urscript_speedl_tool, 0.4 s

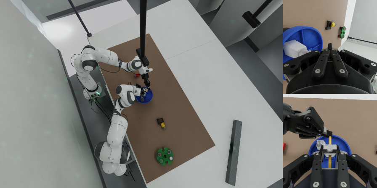R 24 1203 425, 58 77 26, 44 -2 -90, 31. L 78 1251 455, 29 48 -83, 26 -87 -41, 0. Camera 1453, 0 95 31, 100 0 0

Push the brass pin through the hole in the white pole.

speedl(in_tool([0.000, 0.000, 0.000, 0.00, 0.00, 0.00]), a=5) # right
rq_move(255) # right
speedl(in_tool([0.002, 0.000, -0.001, 0.01, 0.01, -0.01]), a=5) # left
rq_move(255) # left
